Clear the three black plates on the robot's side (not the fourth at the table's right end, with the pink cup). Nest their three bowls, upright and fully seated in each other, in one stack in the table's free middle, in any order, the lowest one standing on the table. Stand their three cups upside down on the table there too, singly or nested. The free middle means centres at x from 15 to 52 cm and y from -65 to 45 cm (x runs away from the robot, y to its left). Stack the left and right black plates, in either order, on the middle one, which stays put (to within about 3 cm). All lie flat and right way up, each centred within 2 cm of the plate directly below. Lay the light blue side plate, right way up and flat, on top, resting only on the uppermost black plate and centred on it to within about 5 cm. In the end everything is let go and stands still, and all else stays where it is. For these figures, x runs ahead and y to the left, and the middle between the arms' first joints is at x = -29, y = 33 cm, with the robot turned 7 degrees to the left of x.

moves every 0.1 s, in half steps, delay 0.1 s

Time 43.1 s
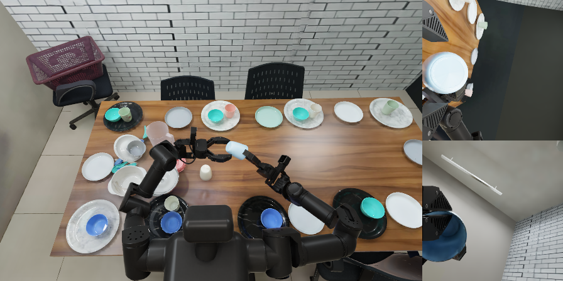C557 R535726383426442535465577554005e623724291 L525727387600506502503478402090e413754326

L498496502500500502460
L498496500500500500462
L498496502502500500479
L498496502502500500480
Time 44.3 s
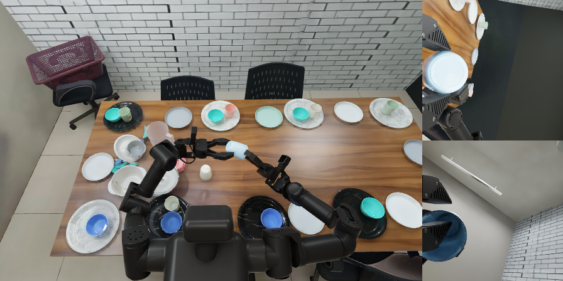C557 R535725383426442535465577554027e623724291 L525727387600507502503478402066e413754326

hold
R506504500 L494496502
R512508499 L488492503
R514512499 L486490501
R514512499 L488492501
R514512499 L490492501
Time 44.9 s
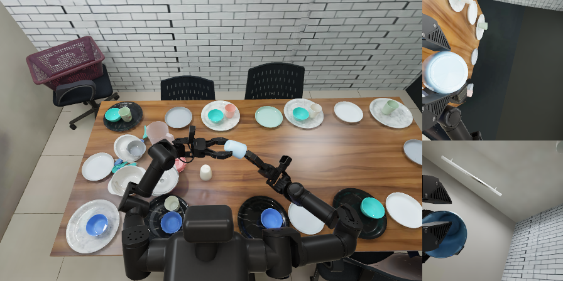C557 R537727382427442535465576554027e623724291 L523725388600507502504478402066e412753326

R512512499 L490492501
R512510499 L490494501
R508506500 L494496498
R504504500 L496496498
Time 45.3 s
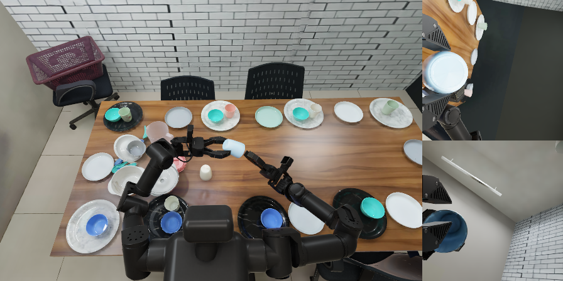C557 R539728382427442535465576554027e623723291 L521724388600507502504478402066e411753326

L494496498
L492494500
L494494500
L494496498
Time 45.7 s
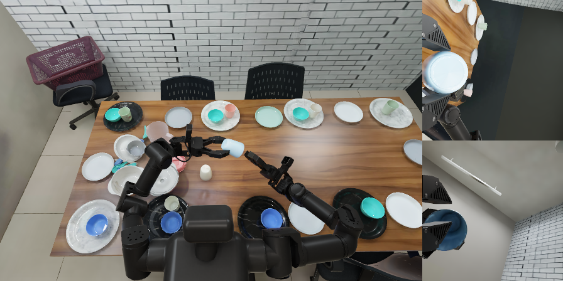C557 R539728382427442535465577554027e624723291 L520723388600507502504478402066e410752326

L494498498
L496498500
R500490500 L498490498
R500480500 L500480500
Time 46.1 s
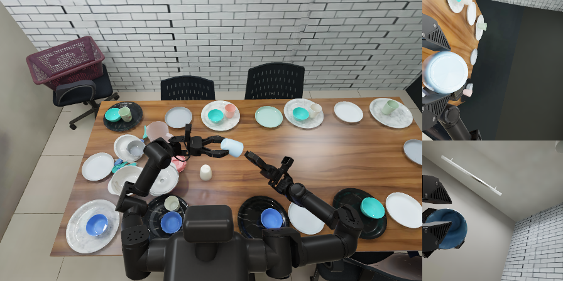C557 R540728382426442535465577554027e624723291 L519722388600507502503478403066e410752326

R498482500 L500484500
R498490500 L502492500
R498494500
R498494500
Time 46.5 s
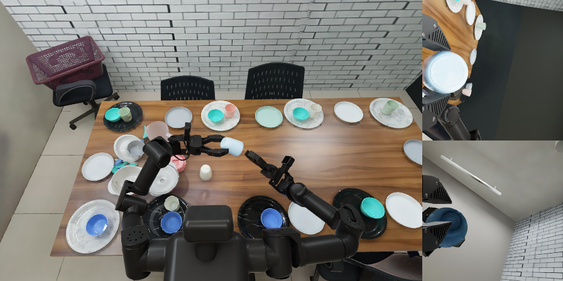C557 R540726382426442535465577554027e624722290 L519720388600507502503478402066e410751327

R498494500
R498494500
R498496500
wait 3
R500502500500500498500e500498500
R500510500503500490500e502492500
R504524500507500478500e504484498
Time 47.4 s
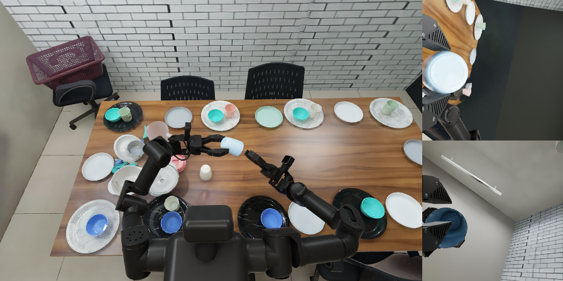C557 R539726382425444534467577554027e624721290 L519720388600507502503478402066e410751327

R514540505508502465500e506476496
R527554508511504457500e508468494
R543564511513504449500e509464489
R565574516512508441500e509458483
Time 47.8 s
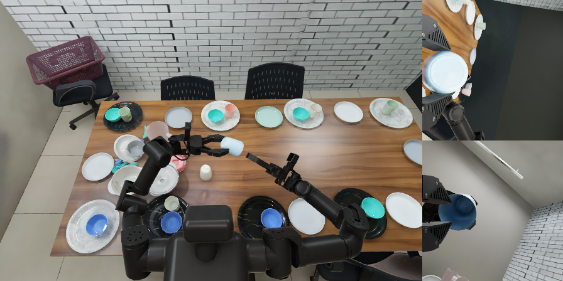C557 R543737382411466531491579561027e626715289 L519720388600507502503478402066e410751327

R591582520514512435500e511456475
R621588521514514429500e510456469
R654586521512518427500e508458461
R685584515510524427500e507462453
